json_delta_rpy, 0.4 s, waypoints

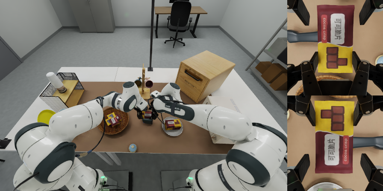R 412 -23 159, -2 41 -91, 100 3 -1, 87. L 409 43 158, 0 -20 -98, -100 -3 1, 66. Camera -81 17 964, 65 1 -76, 1 -100 -1

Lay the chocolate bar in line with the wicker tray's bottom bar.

{"right": {"position": {"x": 0.5, "y": -17.9, "z": 10.8}, "rotation": {"roll": -0.1, "pitch": 0.1, "yaw": 0.0}, "grip": 1.00}, "left": {"position": {"x": 1.3, "y": 26.1, "z": 0.4}, "rotation": {"roll": -0.5, "pitch": -0.7, "yaw": 1.1}, "grip": 0.30}}
